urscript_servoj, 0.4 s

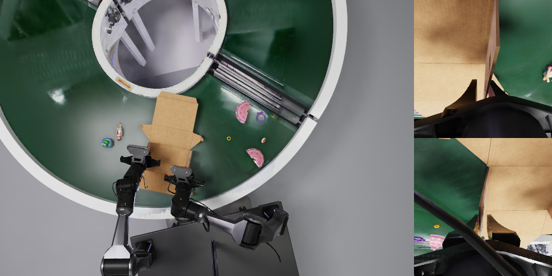R joints 61 119 -96 -27 69 93, 311 15 90, 44 -16 -88, 42 91 4, 12. L joints -13 105 -72 -11 35 16, 423 164 88, 53 -19 -82, 38 93 3, 14. Camera 380 -85 1189, 4 -2 -100, -26 -97 1
servoj([1.0591, 2.0702, -1.6683, -0.4782, 1.2029, 1.6146]) # right
rq_move(217) # right
servoj([-0.2333, 1.8277, -1.2580, -0.1980, 0.6142, 0.2867]) # left
rq_move(213) # left

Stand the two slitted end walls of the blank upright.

servoj([1.0663, 2.1215, -1.7499, -0.4884, 1.2081, 1.5394]) # right
rq_move(222) # right
servoj([-0.2733, 1.8297, -1.2464, 0.0019, 0.5558, 0.1699]) # left
rq_move(252) # left
